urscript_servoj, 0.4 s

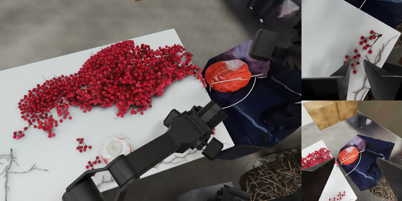R joints -30 79 97 -61 -1 1, 313 -404 345, 65 -35 -67, -49 -87 -2, 86. L joints -63 122 94 -40 -5 -12, 237 -205 56, 26 -30 -92, -77 -64 -1, 25. Camera 44 -20 742, 45 -9 -89, -19 -98 0
servoj([-0.5156, 1.3711, 1.7004, -1.0681, -0.0105, 0.0118]) # right
rq_move(0) # right
servoj([-1.1073, 2.1300, 1.6441, -0.6937, -0.0939, -0.2018]) # left
rq_move(180) # left

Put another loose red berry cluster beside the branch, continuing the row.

servoj([-1.0530, 1.9096, 1.4685, -0.7568, -0.1535, -0.3541]) # left
rq_move(128) # left
